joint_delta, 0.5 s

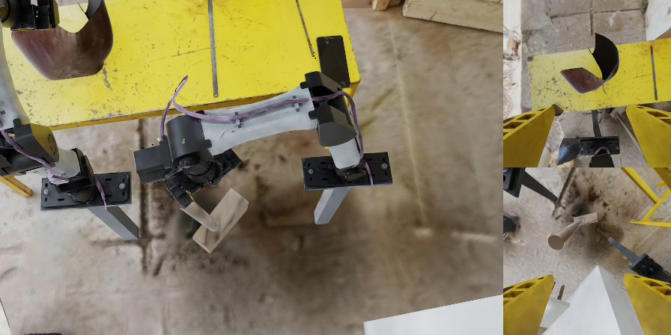R joints 99 106 98 -86 1 63, -46 14 162, 3 -7 -100, 58 -81 7, 94. L joints 12 77 98 -83 6 11, 277 349 313, 48 0 -88, -2 -100 -1, 94. Camera -376 -51 1208, 32 -3 -95, -8 -100 0

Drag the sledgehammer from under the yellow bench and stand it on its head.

R503498492492490504501
